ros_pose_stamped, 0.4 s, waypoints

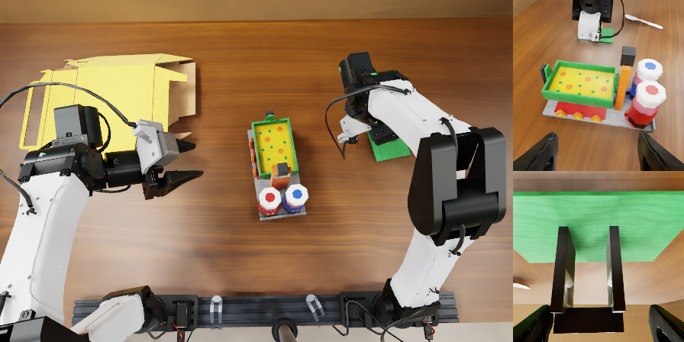R 409 -301 70, 15 -65 -74, 98 19 3, 64. L 269 139 216, 25 -88 -41, -96 -28 1, 52. Camera 61 29 791, 31 -1 -95, -2 -100 0
right_pose: {position: {x: 0.4092, y: -0.3008, z: 0.0697}, orientation: {x: 0.597, y: 0.718, z: -0.218, w: 0.284}}
right_gripper: {position: 0.0642}
left_pose: {position: {x: 0.2688, y: 0.1394, z: 0.2162}, orientation: {x: 0.672, y: -0.503, z: 0.433, w: 0.330}}
left_gripper: {position: 0.0520}

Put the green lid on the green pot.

right_pose: {position: {x: 0.4021, y: -0.3057, z: 0.0596}, orientation: {x: 0.594, y: 0.721, z: -0.226, w: 0.274}}
right_gripper: {position: 0.0645}
left_pose: {position: {x: 0.2688, y: 0.1393, z: 0.2164}, orientation: {x: 0.671, y: -0.502, z: 0.433, w: 0.331}}
left_gripper: {position: 0.0514}
